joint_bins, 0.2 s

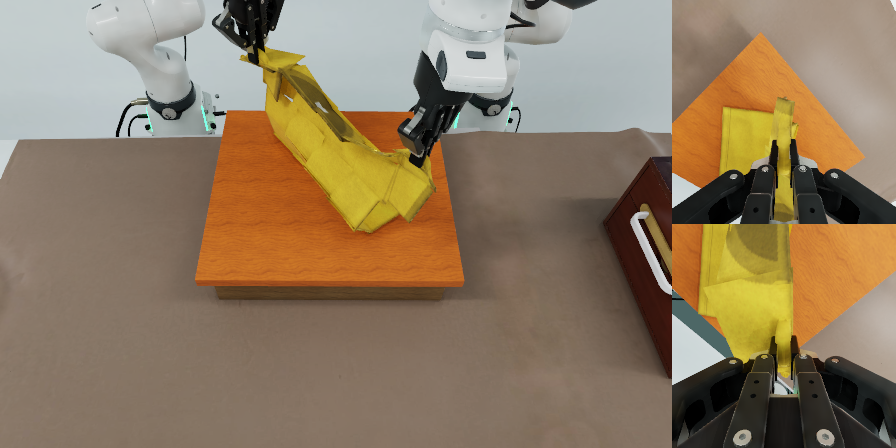R joints 25 -27 11 -116 4 93 -11, 327 -138 366, 4 2 -100, 72 -69 2, 12. L joints -16 11 -18 -77 -1 93 -76, 553 103 354, 3 -11 -99, 72 -69 10, 12. Camera 1051 -40 870, -59 3 -80, 4 100 1

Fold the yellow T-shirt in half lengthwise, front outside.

127 144 125 162 120 112 113 1 132 118 131 129 123 136 117 0
